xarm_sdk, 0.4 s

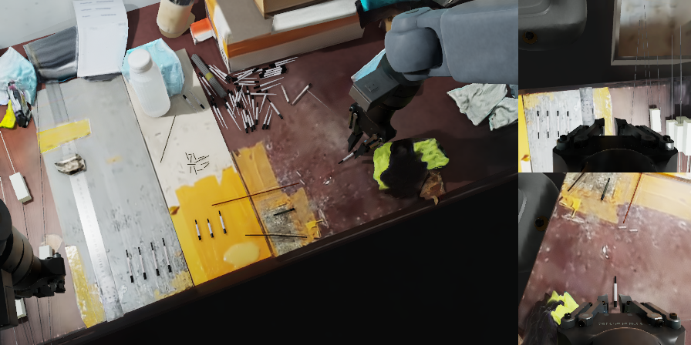R 515 -210 17, -6 20 -98, 96 27 0, 16. L 423 350 137, 0 0 -100, 9 100 0, 15. Camera 162 125 944, 38 -15 -92, -36 -93 0
right.set_servo_cartesian([514.9, -210.0, 17.5, -179.9, -12.1, 105.6])
right.set_gripper_position(128)
left.set_servo_cartesian([422.8, 349.8, 136.7, -179.9, 0.2, 174.6])
left.set_gripper_position(121)

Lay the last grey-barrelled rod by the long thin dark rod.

right.set_servo_cartesian([515.7, -204.1, 9.1, -180.1, -12.2, 105.5])
right.set_gripper_position(130)
left.set_servo_cartesian([422.6, 349.7, 136.6, -179.9, 0.2, 174.6])
left.set_gripper_position(134)
